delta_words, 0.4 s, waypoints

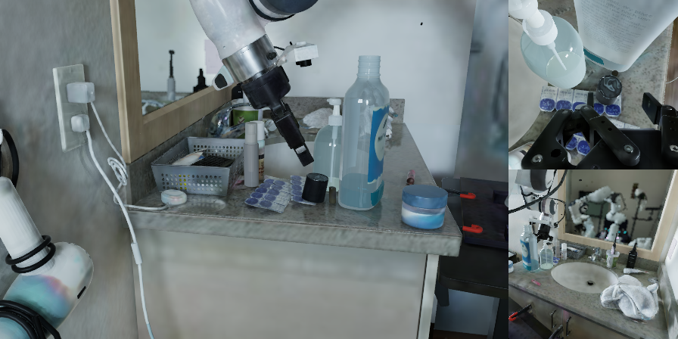R 90 227 824, 50 86 1, 3 0 -100, 64. Camera 315, 0 29 96, 100 0 0

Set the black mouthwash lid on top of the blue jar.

R left 1 down 7 away 5 tipaway 0 open 1
